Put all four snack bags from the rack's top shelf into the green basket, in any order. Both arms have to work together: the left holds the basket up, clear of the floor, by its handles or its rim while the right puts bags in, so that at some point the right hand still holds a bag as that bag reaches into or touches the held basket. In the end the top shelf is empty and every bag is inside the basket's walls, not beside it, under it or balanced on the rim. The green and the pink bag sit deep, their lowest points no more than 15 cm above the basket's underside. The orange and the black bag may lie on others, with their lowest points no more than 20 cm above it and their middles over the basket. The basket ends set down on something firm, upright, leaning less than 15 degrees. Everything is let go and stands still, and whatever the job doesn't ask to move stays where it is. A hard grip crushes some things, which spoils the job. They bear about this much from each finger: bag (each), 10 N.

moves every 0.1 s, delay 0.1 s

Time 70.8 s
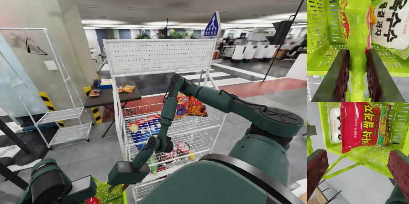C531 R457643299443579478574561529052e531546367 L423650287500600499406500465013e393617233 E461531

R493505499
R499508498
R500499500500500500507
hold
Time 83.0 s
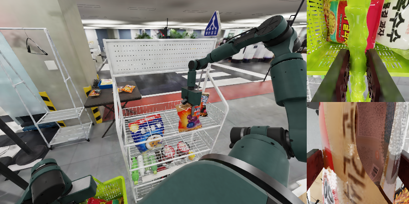C531 R556603384504598482476519595060e594498346 L423650287500600500406500465013e393617233 E461532

R500500500500500500493
R500500500500500500493
R500500500500500500495
R500496500500500500507
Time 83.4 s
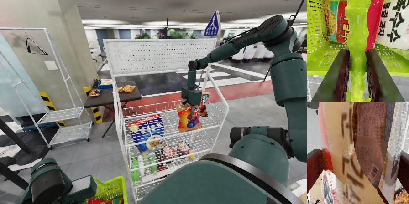C531 R556603384504598482476519595058e594498345 L423650287500600500406500465013e393617233 E461532

R500491500
R499482500499500500500
R499475500498500500500
R495479492498502500500
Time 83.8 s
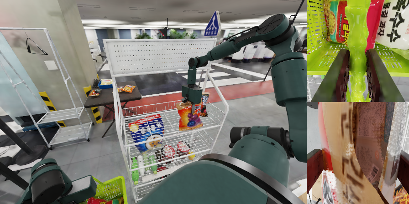C531 R557598384505598480476521595058e594497344 L423650287500600500406500465013e393617233 E461532

R491485485499505499500
R485493474499509500500
R480498465499511500500
R476499456498514500500
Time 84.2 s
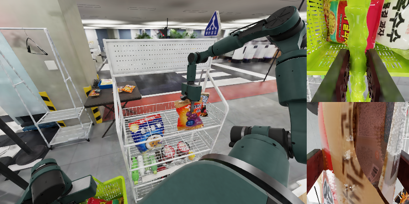C531 R551593373503597477488523596058e593493338 L423650287500600500406500465013e393617233 E461532

R473499450499516500500
R471499448499517500500
R471499447498517500500
R471500449498517501500
